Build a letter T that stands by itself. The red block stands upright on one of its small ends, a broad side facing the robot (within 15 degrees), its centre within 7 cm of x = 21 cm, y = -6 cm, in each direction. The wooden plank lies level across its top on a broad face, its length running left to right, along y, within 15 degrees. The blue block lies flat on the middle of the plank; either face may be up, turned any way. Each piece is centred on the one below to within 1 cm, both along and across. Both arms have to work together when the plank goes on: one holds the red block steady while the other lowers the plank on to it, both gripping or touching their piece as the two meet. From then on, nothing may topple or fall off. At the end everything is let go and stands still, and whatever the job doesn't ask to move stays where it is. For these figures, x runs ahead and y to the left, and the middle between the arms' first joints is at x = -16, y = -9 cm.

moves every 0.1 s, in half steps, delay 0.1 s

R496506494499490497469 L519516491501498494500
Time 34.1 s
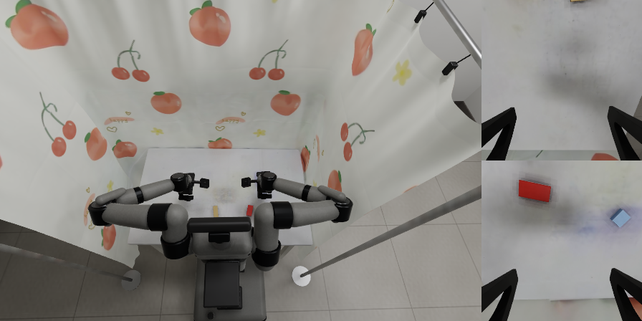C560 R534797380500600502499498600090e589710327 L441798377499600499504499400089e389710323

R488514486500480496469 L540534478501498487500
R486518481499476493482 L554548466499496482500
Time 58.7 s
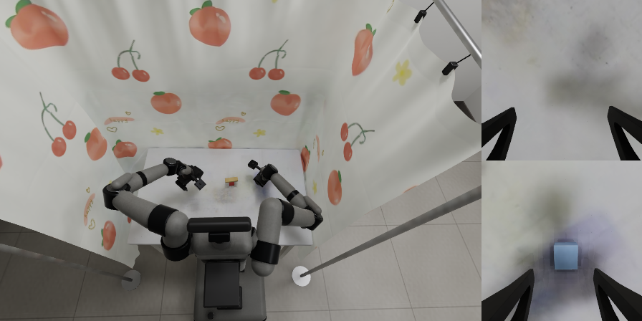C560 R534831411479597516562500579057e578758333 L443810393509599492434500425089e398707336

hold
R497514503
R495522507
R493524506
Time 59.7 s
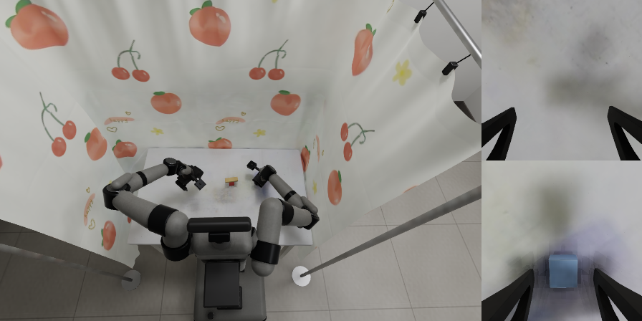C560 R532837413479597516562500579057e575761335 L443810393509599492434500425089e398707336

R496514498
R498508499
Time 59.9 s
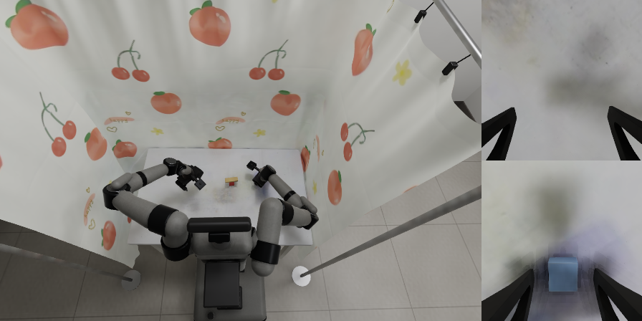C560 R532838413479597516562500579057e574761335 L443810393509599492434500425089e398707336

hold
hold
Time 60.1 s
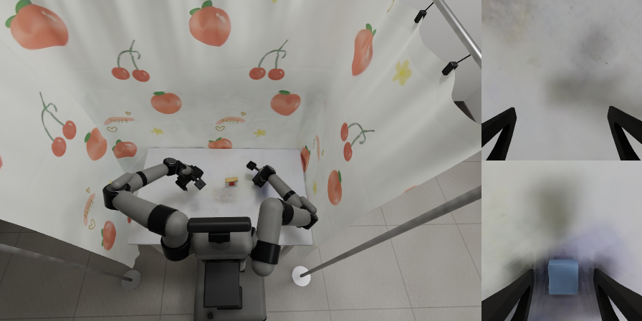C560 R532839413479597516562500579057e574762335 L443810393509599492434500425089e398707336

hold
hold
R501502498501500498461
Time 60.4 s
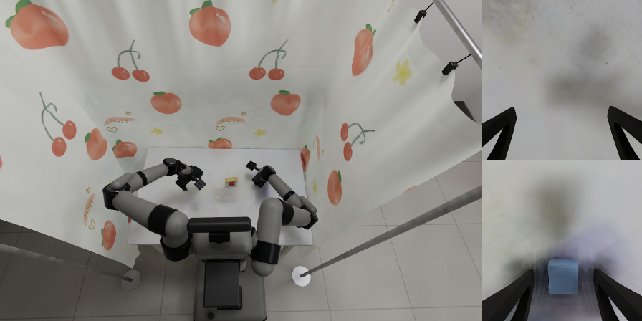C560 R532839413479597516562500579057e574762335 L443810393509599492434500425089e398707336

R501502498501500498461
R501502498500500500476
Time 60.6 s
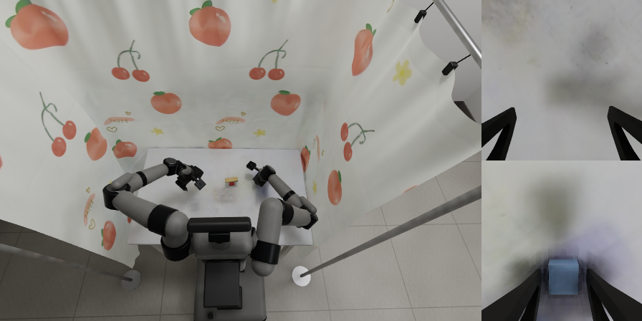C560 R532839413479597516561500579035e574762335 L443810393509599492434500425089e398707336

R500500500500500500493
R500500500500500500493
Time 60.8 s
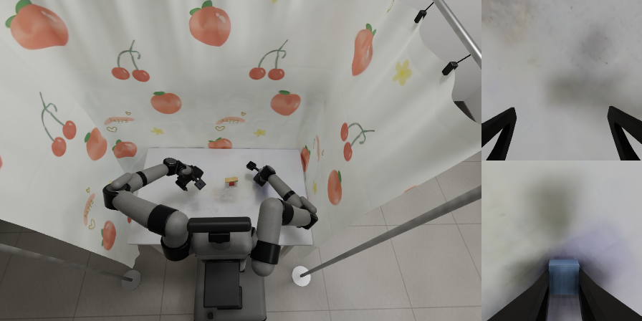C560 R532839413480597516561500579026e574762335 L443810393509599492434500425089e398707336

R500500500500500500493
R500478500
R500456500
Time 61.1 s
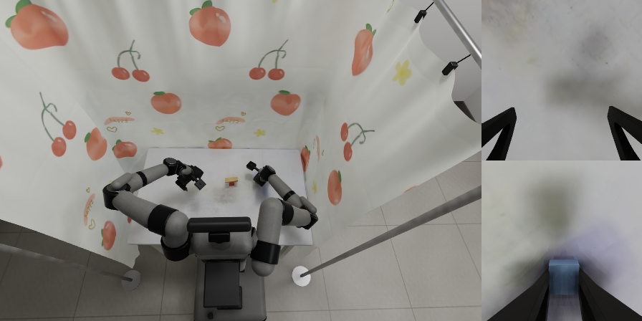C560 R532839413480597516561500579026e574761335 L443810393509599492434500425089e398707336

R500426500
R501408503
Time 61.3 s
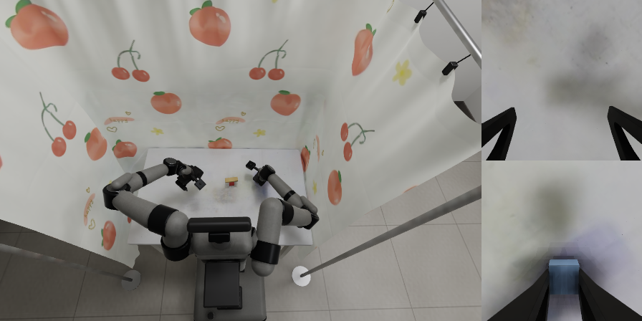C560 R531835412480597516561500579026e575760335 L443810393509599492434500425089e398707336

R479404504
R459412500
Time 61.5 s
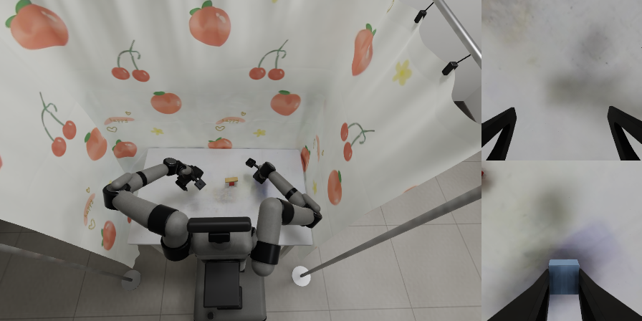C560 R531826412480597516561500579026e577757336 L443810393509599492434500425089e398707336

R438440493
R425460492
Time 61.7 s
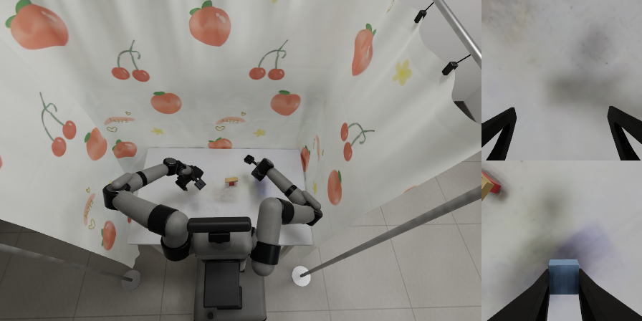C560 R527818412481597516562499578026e577756338 L443810393509599492434500425089e398707336

R430474490
R430480490
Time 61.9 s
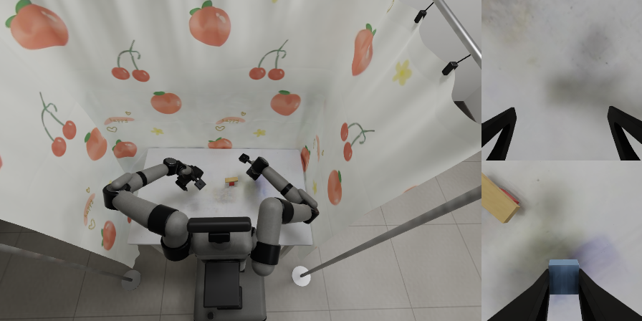C560 R520816411480597516562500579026e574757340 L443810393509599492434500425089e398707336

R428482495
R433486495
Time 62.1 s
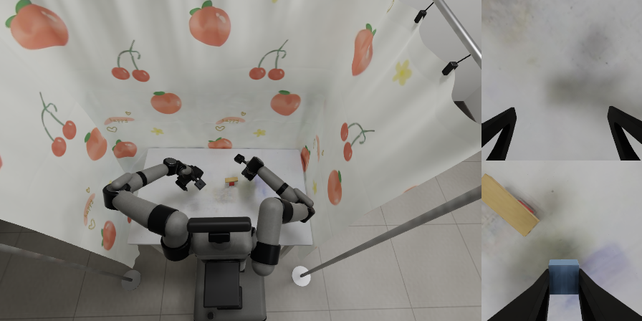C560 R513815410480597515562500579026e570759342 L443810393509599492434500425089e398707336

R439492496
R451498498
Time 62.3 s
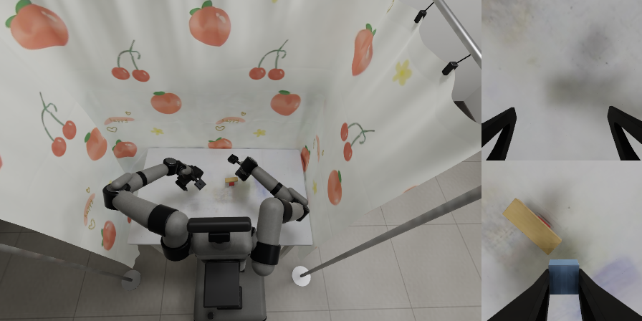C560 R506814409479596516561500579026e565761344 L443810393509599492434500425089e398707336

R454504491
R466498494
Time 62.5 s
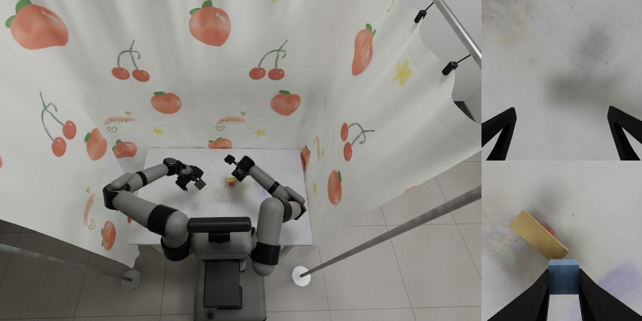C560 R501814409479596516562500579026e563762345 L443810393509599492434500425089e398707336

R479504498
R485510500
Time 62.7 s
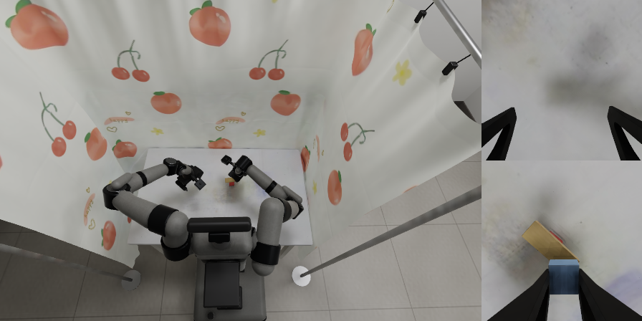C560 R498815408479596516562500579026e560763346 L443810393509599492434500425089e398707336

R482512497
R486508498
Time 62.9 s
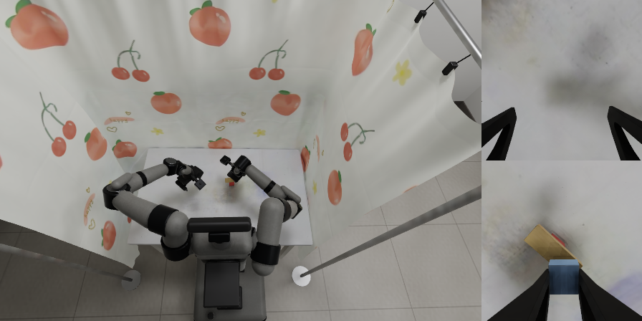C560 R496816408479596516561500579026e559763347 L443810393509599492434500425089e398707336

R490510498
R492510499e499492508
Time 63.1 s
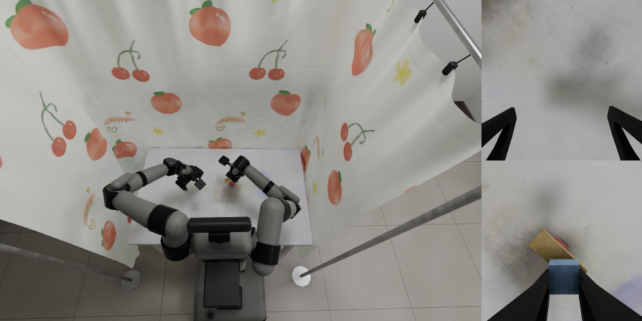C560 R495816408479596516561500579026e558764347 L443810393509599492434500425089e398707336

R492508499e499490508
R492504499
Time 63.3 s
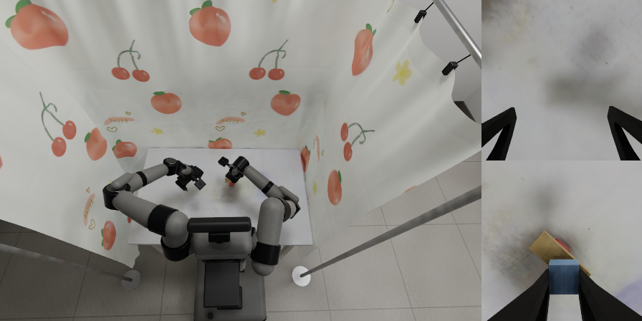C560 R494818407479597516562500579026e558764347 L443810393509599492434500425089e398707336

R493500506
R492500503
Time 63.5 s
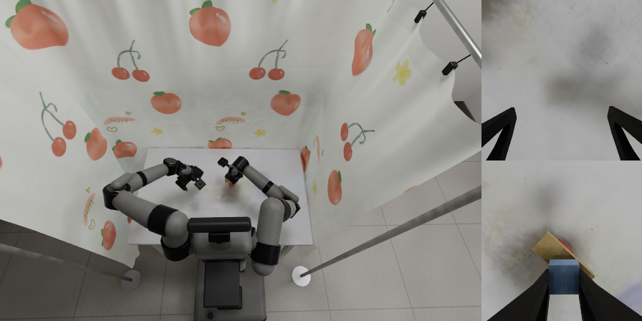C560 R494819407480597515562500579026e557764347 L443810393509599492434500425089e398707336

R495500502
Re504488506
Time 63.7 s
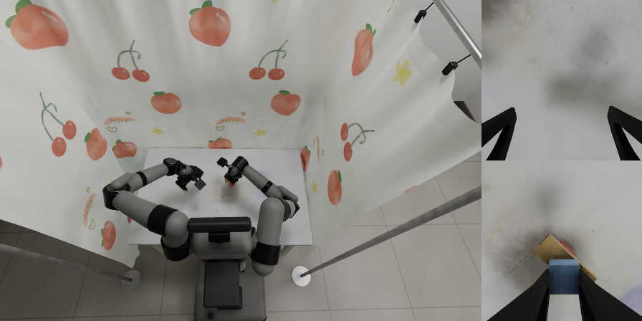C560 R493819407479597515562501579026e557764347 L443810393509599492434500425089e398707336

Re504488506
R499494502
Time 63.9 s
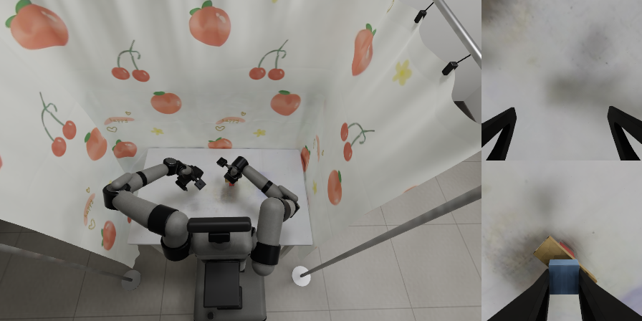C560 R492819407479597516562500579026e557763348 L443810393509599492434500425089e398707336

R503496503
R504498502
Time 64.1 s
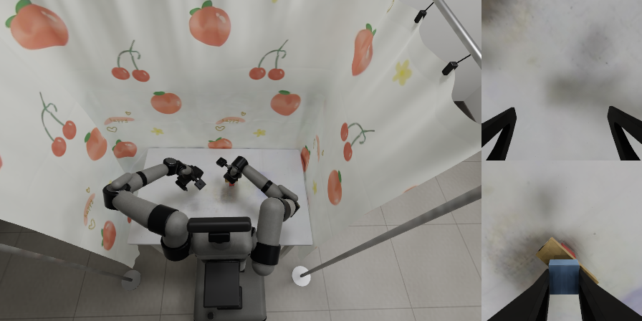C560 R492819407479596516561500579026e557763348 L443810393509599492434500425089e398707336

hold
hold
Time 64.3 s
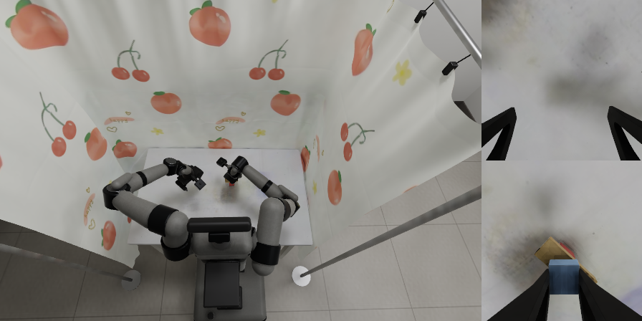C560 R492819407479597516561500579026e557763348 L443810393509599492434500425089e398707336

hold
hold
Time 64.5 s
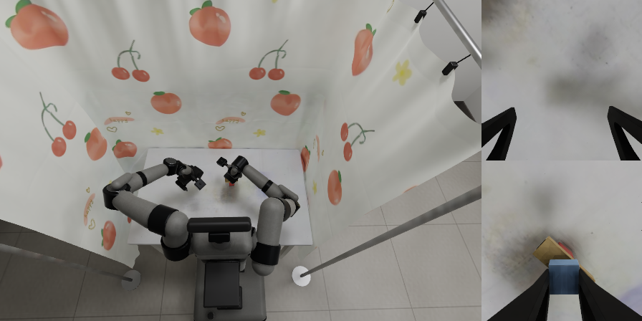C560 R493819407479597516561500579026e557763348 L443810393509599492434500425089e398707336

hold
hold
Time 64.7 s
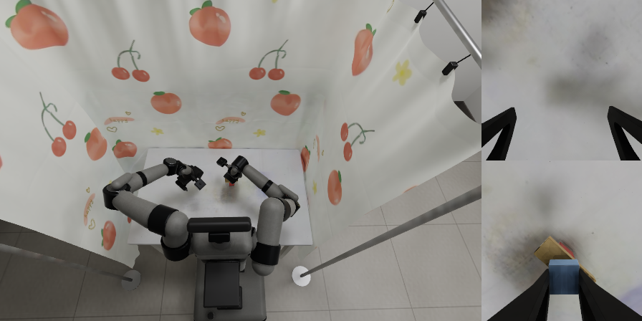C560 R492819407479597516561500579026e557762348 L443810393509599492434500425089e398707336

hold
R499504502
R500508504
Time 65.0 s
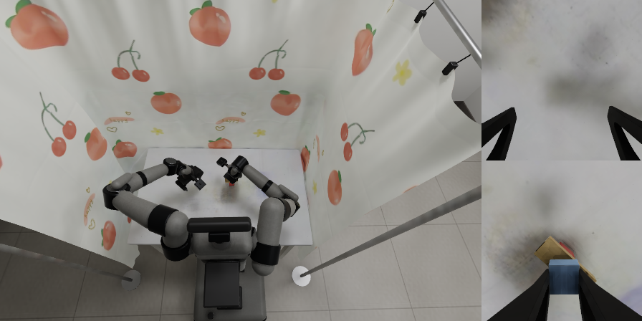C560 R492819407479597516561500579026e557762348 L443810393509599492434500425089e398707336

R501508503
R498510499
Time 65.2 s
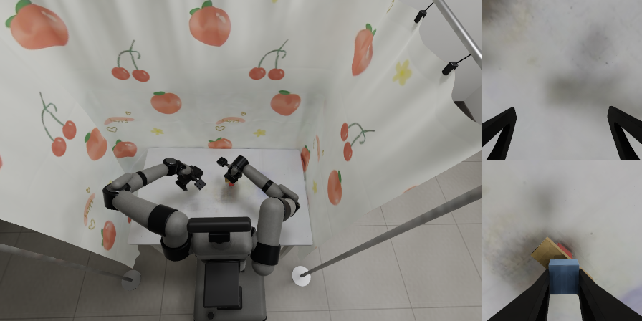C560 R493819408479596516562500579026e557762348 L443810393509599492434500425089e398707336

R498512499e504486506
R499512497e506484507
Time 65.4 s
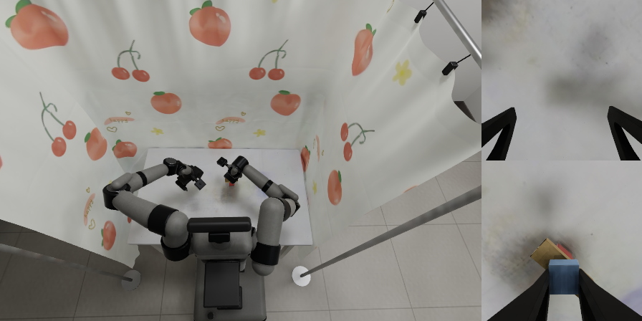C560 R492820408479596516562500579026e557762349 L443810393509599492434500425089e398707336

R504504500
R504504500
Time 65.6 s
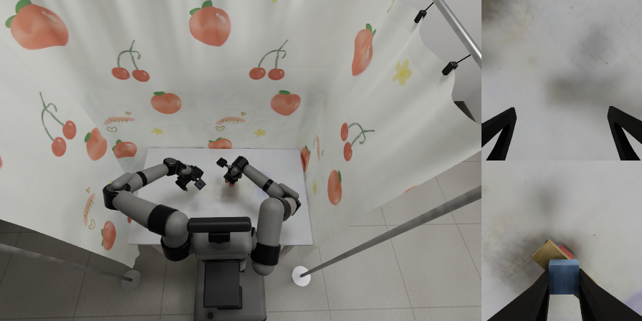C560 R492821408479596516561500579026e558760349 L443810393509599492434500425089e398707336

R499504497
R497502497
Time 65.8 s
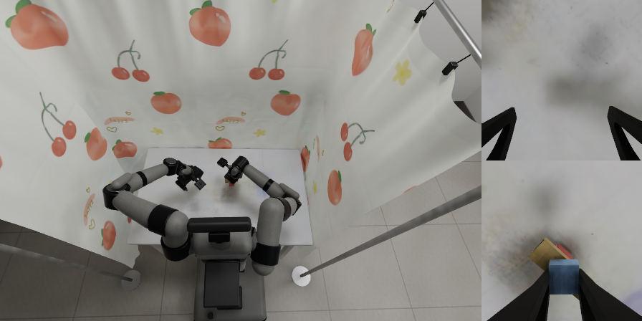C560 R493821408479596516562500579026e558760349 L443810393509599492434500425089e398707336

R499502497
R499502497
R499502497
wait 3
R498502499500500500529
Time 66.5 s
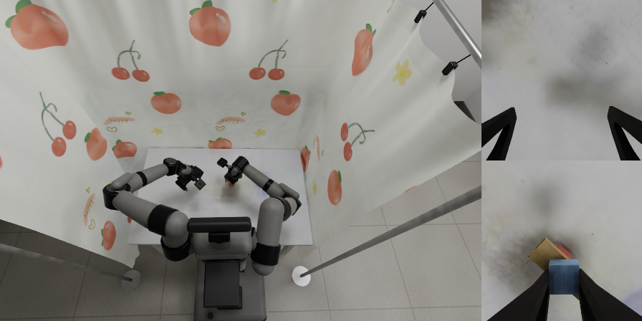C560 R493821408479596516561500579026e558760349 L443810393509599492434500425089e398707336

R498502499500500500529
R499500502500500500520
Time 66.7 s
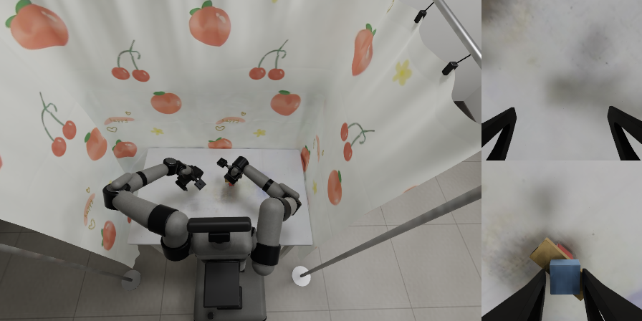C560 R493821408479597516561500579043e558760349 L443810393509599492434500425089e398707336

hold
hold
